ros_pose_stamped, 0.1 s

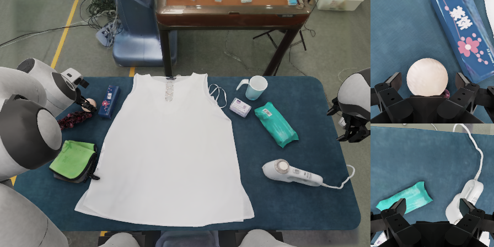R 387 -488 226, -5 -1 -100, -100 -2 5, 85. L 597 452 34, 13 -11 -99, -61 -79 1, 85. Camera 151 3 837, 39 0 -92, -2 -100 -1
right_pose: {position: {x: 0.3866, y: -0.4877, z: 0.2265}, orientation: {x: 0.713, y: -0.701, z: -0.014, w: 0.020}}
right_gripper: {position: 0.0849}
left_pose: {position: {x: 0.5973, y: 0.4519, z: 0.0341}, orientation: {x: 0.942, y: -0.324, z: 0.080, w: 0.031}}
left_gripper: {position: 0.0849}

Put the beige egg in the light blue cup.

left_pose: {position: {x: 0.6013, y: 0.4520, z: 0.0330}, orientation: {x: 0.944, y: -0.320, z: 0.081, w: 0.029}}
